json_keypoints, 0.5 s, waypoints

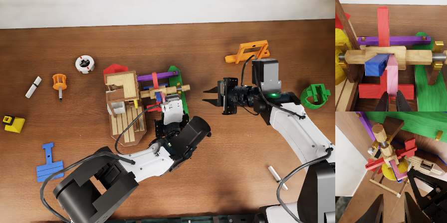R 364 -101 170, 33 76 -56, -89 4 -46, 18. L 356 22 106, 88 20 -43, 19 -98 -6, 8. Camera 19 32 914, 37 -2 -93, -4 -100 0
{"right": {"points": [324.9, -191.9, 237.7, 381.2, -101.6, 179.1, 347.0, -99.9, 161.5]}, "left": {"points": [251.0, -1.8, 158.1, 359.0, 8.2, 105.1, 353.9, 35.2, 106.9]}}

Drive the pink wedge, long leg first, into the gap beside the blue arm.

{"right": {"points": [324.8, -192.0, 237.8, 381.4, -101.7, 179.3, 346.7, -100.0, 161.4]}, "left": {"points": [257.8, -2.7, 171.7, 360.4, 12.1, 110.5, 356.7, 31.6, 112.3]}}
